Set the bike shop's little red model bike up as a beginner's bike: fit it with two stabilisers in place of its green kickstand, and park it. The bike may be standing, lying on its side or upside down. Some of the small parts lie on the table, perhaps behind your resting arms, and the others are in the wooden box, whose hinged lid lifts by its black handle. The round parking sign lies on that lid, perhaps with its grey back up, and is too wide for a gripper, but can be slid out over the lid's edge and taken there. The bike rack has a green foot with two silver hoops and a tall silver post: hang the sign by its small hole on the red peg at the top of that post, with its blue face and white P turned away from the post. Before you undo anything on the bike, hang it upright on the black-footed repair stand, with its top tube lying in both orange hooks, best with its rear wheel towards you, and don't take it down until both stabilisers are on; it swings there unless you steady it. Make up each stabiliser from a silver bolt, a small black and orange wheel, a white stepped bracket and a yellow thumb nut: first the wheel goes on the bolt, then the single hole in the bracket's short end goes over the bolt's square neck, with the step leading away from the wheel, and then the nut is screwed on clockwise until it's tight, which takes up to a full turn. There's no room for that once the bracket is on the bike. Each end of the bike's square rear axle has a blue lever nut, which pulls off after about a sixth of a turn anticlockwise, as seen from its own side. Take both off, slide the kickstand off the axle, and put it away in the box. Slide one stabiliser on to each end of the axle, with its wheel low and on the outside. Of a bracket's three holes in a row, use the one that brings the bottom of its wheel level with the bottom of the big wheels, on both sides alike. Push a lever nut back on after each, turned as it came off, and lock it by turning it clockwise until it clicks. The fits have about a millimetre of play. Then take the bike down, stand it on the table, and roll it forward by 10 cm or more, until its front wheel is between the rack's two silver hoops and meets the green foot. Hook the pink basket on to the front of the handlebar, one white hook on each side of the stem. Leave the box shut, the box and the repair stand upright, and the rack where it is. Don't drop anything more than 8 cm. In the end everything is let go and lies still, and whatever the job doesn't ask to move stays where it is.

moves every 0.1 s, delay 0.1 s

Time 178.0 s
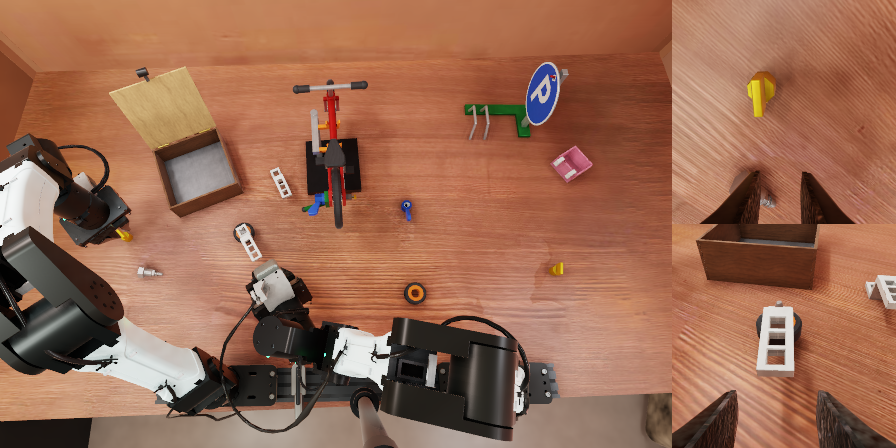C572 R463679290448535578584501555040 L390678308498600499572502569022

R497499500 L485498506501501497500
R497498500 L493496507502501498500
R498498500 L496494507503502499500
L497493507503502499500
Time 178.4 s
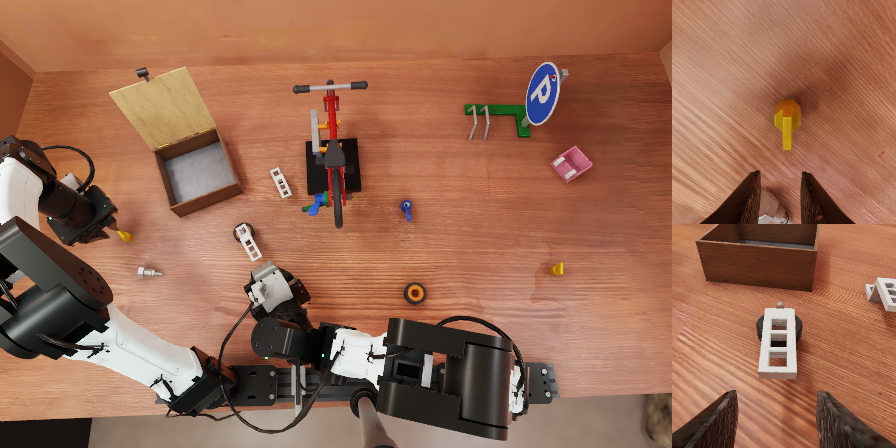C572 R463679290449534579584500554040 L385679308500600497571502570022

L497493507503501499500
L497493507503501499500
L498495505
L499498502
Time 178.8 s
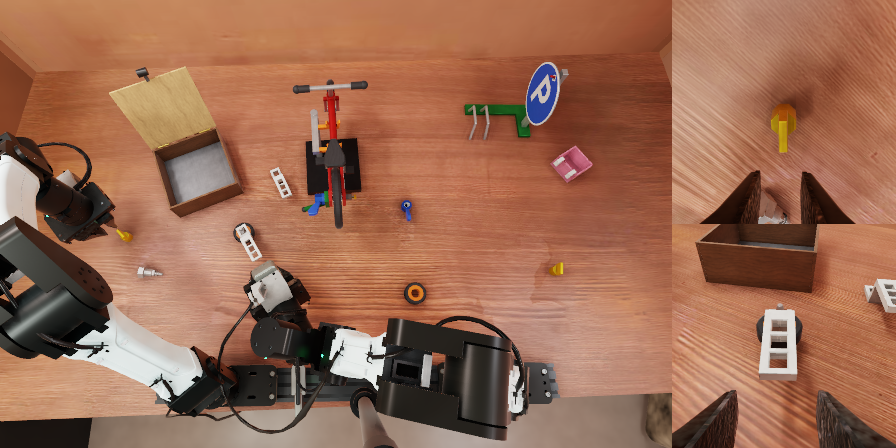C572 R463679290449534579584500554040 L384678309500600499572501570022

hold
hold
hold
hold
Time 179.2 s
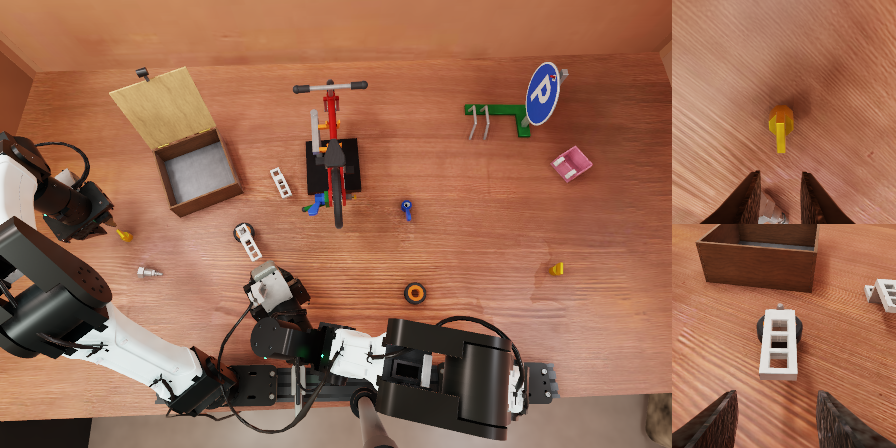C572 R463679290449534579584500554040 L384678309501600500572500569022

R498504510498501500500 L501511498499498500500
R497508520496502499500 L502522495498496500500
R494509523497502499500 L503530494498496499500
R494509524 L506535491497496498500
R492509516 L505530492497497499500
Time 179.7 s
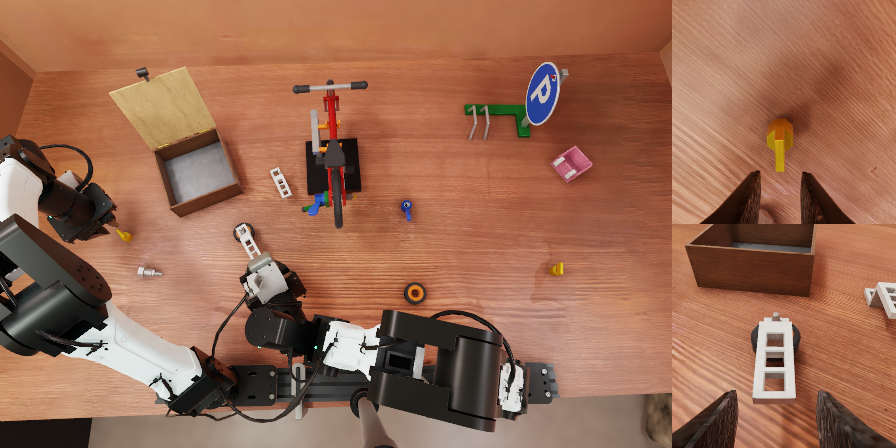C572 R460680294451534580586501552040 L384682310500600501572500570022

R490508509499498499500 L504524494498497499500
R494506505 L503518496498497500500
R498505504 L502516496
R500502504 L504514494498498499500
